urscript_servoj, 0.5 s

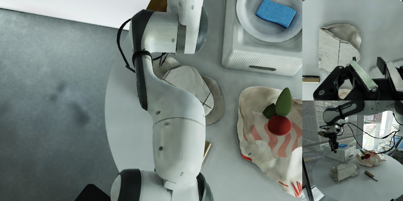R joints 17 52 20 -56 -18 106 110, 689 363 213, 2 0 -100, 97 25 2, 47. Camera 230 107 1438, 21 16 -96, 62 -78 0
servoj([0.2969, 0.9040, 0.3534, -0.9757, -0.3199, 1.8433, 1.9259])
rq_move(116)

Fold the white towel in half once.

servoj([0.2703, 0.8467, 0.3644, -1.0524, -0.3025, 1.8395, 1.9112])
